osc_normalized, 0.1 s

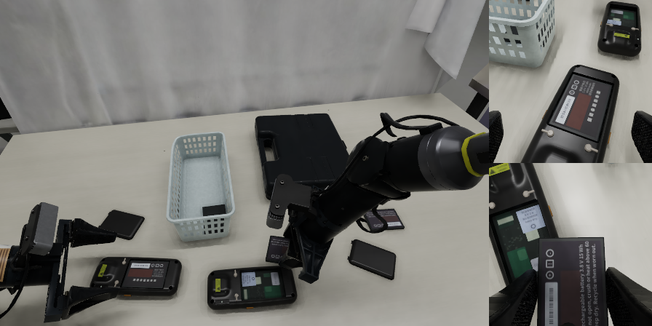R 236 -136 75, 10 38 -92, 95 -32 -3, 50. L 241 170 62, 21 -84 -49, -97 -24 0, 98. Camera -13 -37 516, 72 -6 -69, -9 -100 0

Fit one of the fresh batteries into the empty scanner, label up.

[-0.019, 0.019, -0.009, 0.006, -0.005, 0.040, 0.15, 0.000, 0.000, 0.000, 0.000, 0.000, 0.000, -1.00]
